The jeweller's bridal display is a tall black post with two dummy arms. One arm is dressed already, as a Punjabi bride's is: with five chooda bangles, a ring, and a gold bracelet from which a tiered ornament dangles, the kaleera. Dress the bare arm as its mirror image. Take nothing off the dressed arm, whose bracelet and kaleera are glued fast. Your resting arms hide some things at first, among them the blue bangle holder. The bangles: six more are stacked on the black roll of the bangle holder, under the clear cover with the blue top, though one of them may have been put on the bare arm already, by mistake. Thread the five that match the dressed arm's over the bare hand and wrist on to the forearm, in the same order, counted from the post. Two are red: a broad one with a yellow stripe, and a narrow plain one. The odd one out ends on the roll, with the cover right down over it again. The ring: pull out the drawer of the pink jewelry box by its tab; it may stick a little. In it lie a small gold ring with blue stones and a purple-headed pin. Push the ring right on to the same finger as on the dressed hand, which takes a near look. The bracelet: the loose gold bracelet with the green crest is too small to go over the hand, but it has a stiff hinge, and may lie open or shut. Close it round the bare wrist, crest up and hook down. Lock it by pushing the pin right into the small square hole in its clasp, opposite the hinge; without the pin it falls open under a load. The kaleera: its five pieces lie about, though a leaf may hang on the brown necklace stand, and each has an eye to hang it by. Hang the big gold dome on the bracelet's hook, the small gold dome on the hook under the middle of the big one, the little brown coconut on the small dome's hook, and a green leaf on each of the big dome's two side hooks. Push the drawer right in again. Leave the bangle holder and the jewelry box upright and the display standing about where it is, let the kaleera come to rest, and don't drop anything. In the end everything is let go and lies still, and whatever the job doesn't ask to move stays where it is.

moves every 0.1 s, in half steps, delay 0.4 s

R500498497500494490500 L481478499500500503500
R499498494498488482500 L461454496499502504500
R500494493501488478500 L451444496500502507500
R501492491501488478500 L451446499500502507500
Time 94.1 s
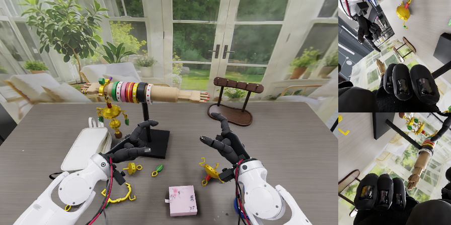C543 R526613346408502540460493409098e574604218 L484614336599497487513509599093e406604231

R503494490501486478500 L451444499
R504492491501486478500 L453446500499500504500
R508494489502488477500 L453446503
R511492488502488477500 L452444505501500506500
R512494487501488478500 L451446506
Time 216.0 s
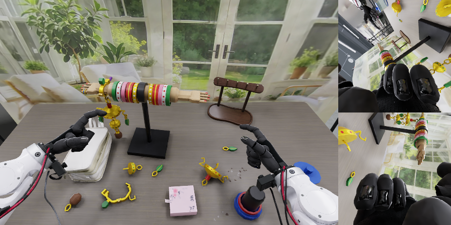C543 R554613338410482541469458415084e605578218 L444604337599497487513508599093e392595227

R562516476498494472492
R565516475499492470492
R557514482499494474492
R559514483497494473492
R565516478499490467492
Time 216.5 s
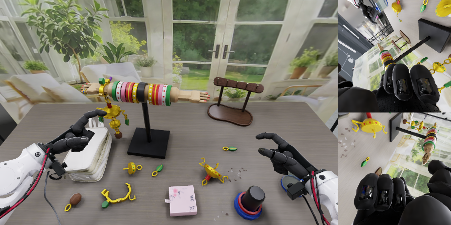C543 R569616332406503535466466412066e613562218 L444604337599497487513508599093e392595227

R552514483499492474492
R552518486499494474492
R563516484499492467492
R550510492501496478493
R551508495501498478500
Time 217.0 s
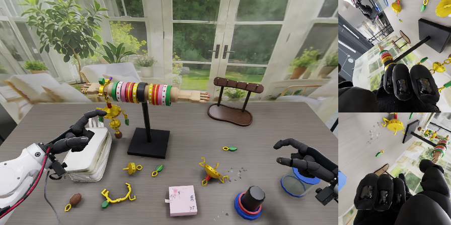C543 R583618328408526529465474410048e617550220 L444604337599497487513508599093e392595227

R556514494501492468500
R568514498501492464500
R564514500500492463500
R558516502500492463500
R550514506500492466500
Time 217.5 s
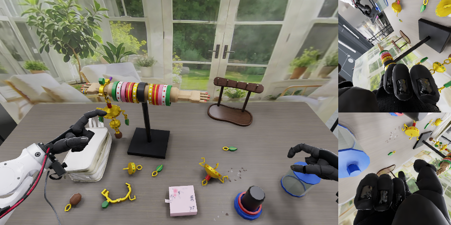C543 R593622325414545522466482408037e617549218 L444604337599497487513508599093e392595227

R531510505501494478500
R524508508501496481500
R524514505499494477500
R523512506499494477500
R516508505501496486500
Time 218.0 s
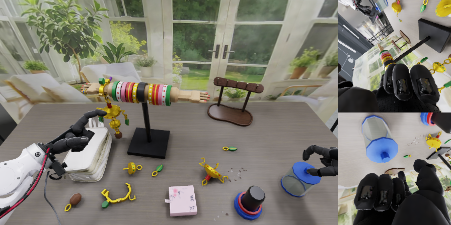C543 R606625325429569516470492405037e617548219 L444604337599497487513508599093e392595227

R512508504501498488500
R512512504501498486500
R510512507499496484500
R508512506499494484500
R511512505499496484500
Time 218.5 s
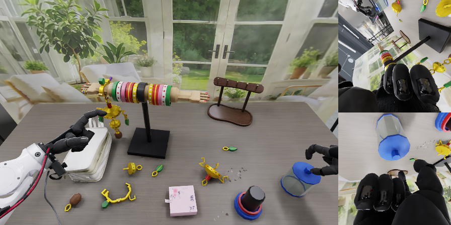C543 R611628327441580514474497404037e617546222 L444604337599497487513508599093e392595227

R509508501500498490500
R503504500
hold
hold
hold
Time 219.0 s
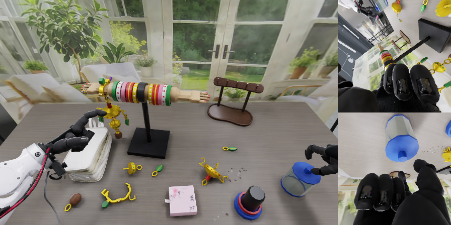C543 R613630329451586512477500403037e618544225 L444604337599497487513508599093e392595227

hold
R503512500
R506522499500502500500
R507520497
R504520495
R501518498
R502522497
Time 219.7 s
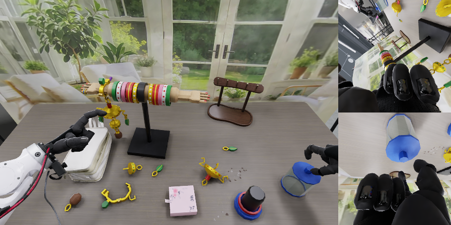C543 R613631329451586513476501403037e618542227 L444604337599497487513508599093e392595227

R502520497
R502518497
R502518497
R501516498
R501512498498500499493
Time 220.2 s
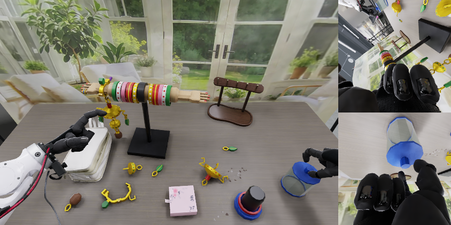C543 R614635329451586513476501403037e617539234 L444604337599497487513508599093e392595227

R501504498500500500493
R503500500500502500487
R503500500500502500487
R502498501500500500487
R502498501502500501491
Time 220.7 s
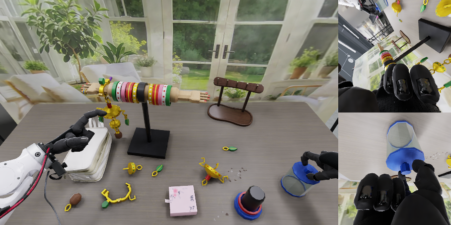C543 R613638328451586512476500403030e617538239 L444604337599497487513508599093e392595227

R502498501502500501494
R500500500500500500494
hold
hold
hold
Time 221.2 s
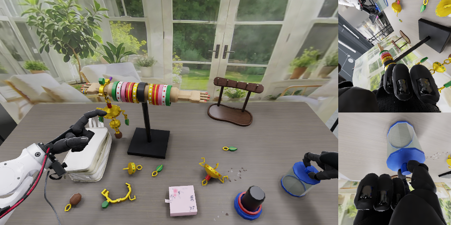C543 R614638328451586513476501403019e617538238 L444604337599497487513508599093e392595227

hold
R499460502
R500420500
R474394501508496503490
R448390500513488507490
R430408481509482504490
R426428469503480502490
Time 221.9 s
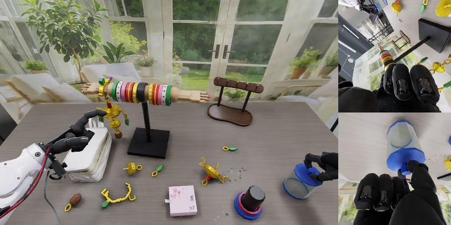C543 R614636326453588508478497402019e617541232 L444604337599497487513508599093e392595227

R426446469502482501490
R434456475502486501490
R442466475500486500490
R442468475502486501490
R439470475502484501490
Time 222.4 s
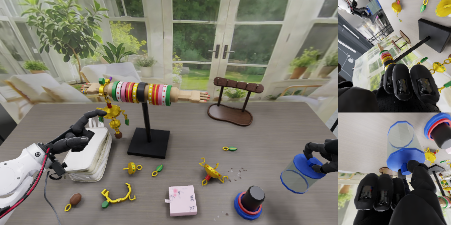C543 R598614321450587504493500400019e613555208 L444604337599497487513508599093e392595227

R439474475500486500490
R435478478500484500490
R436480479500482500490
R444484479499484502490
R461490486499490502490
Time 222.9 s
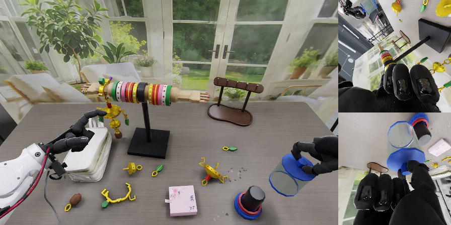C543 R585607316450587498504500400019e611556203 L444604337599497487513508599093e392595227

R468502489500488500490
R471510492500488500490
R474512491500488500490
R479510495498490499490
R484508495498492499490
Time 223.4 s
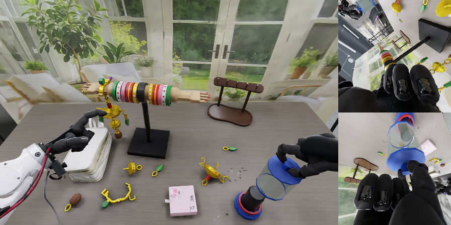C543 R572603312450587492516500401019e611556202 L444604337599497487513508599093e392595227

R485508497500492500490
R485508497500492500490
R487508498500494500490
R488506496500494500490
R492504497
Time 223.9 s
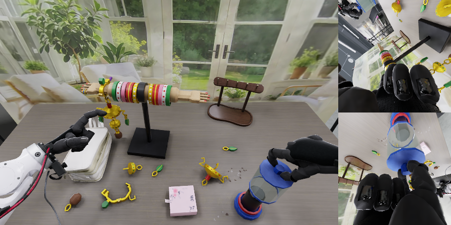C543 R567605310452587488524500403019e612555204 L444604337599497487513508599093e392595227

hold
hold
hold
hold
R499520502
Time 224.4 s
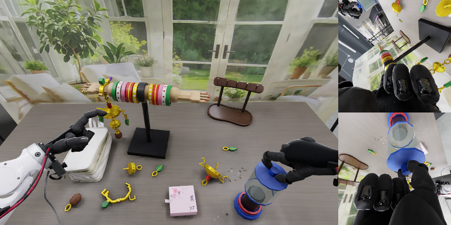C543 R564607310452587486529500404019e613554206 L444604337599497487513508599093e392595227

R498538503498500499490
R498556499
R498556499
R500552497
R501532498
R501526498
R500524500
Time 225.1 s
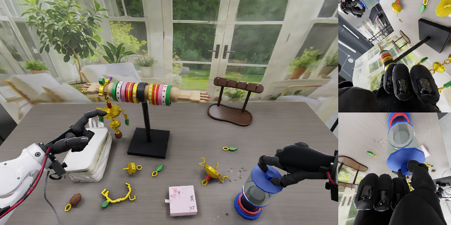C543 R564616310453587486529500404019e614553209 L444604337599497487513508599093e392595227

R501526498
R501522498
R500518500
R500516500
R500516500
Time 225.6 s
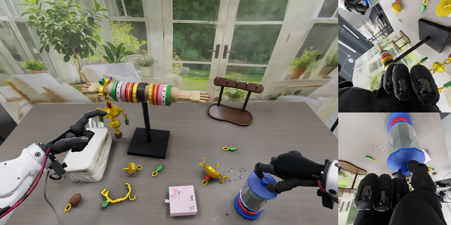C543 R564623310452587485529500404019e615552212 L444604337599497487513508599093e392595227

R501516498
R501512498
R500506500
hold
hold
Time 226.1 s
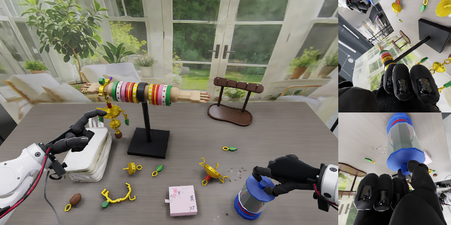C543 R564627310452587485529499404019e616551215 L444604337599497487513508599093e392595227

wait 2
R502504501
R500506500
R500514500
R500518500
R501520498
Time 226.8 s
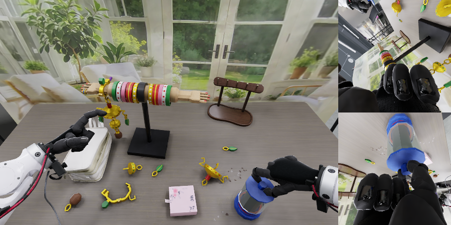C543 R564627310453587485529499404019e616550216 L444604337599497487513508599093e392595227

R501514498
R501510498
R500506500
R500510500
R500514500
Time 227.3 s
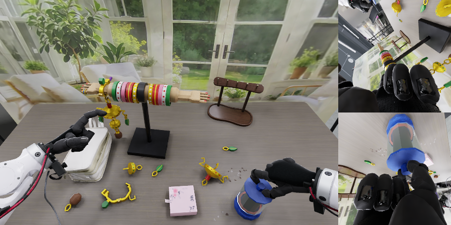C543 R563631310452587485529500404019e617548219 L444604337599497487513508599093e392595227

R501514498
R501508498
hold
hold
hold
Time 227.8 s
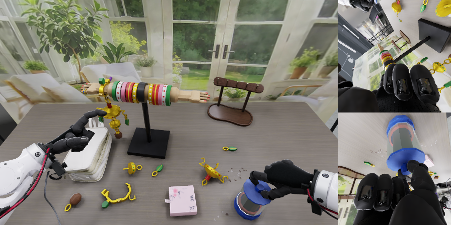C543 R563633310452587485529500404019e617546222 L444604337599497487513508599093e392595227

R500500500498500499521
R500500500498500499521
R500500500500500500513
hold
hold
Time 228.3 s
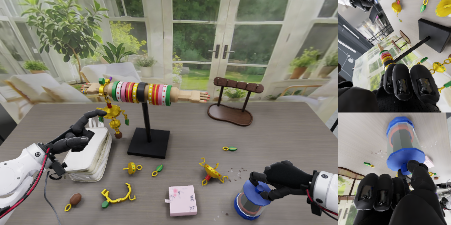C543 R564634310453587485529499404020e617545224 L444604337599497487513508599093e392595227

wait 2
R500482500
R500466500
R498450503
R499452502
R499470502
